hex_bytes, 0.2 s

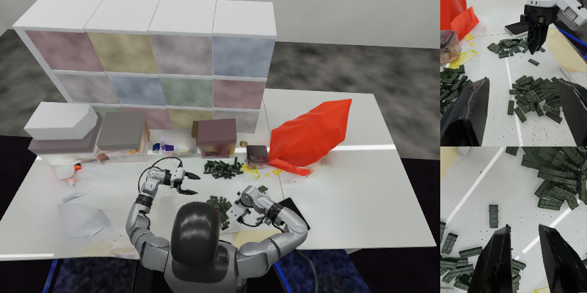R 96 1001 353, -16 98 8, -72 -17 68, 23. L -86 910 414, 96 26 -10, -11 2 -99, 59. Camera 1073, 1 83 56, 100 -1 0

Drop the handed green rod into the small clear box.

7E07D880D82C7EC816B1E800800800800800800446
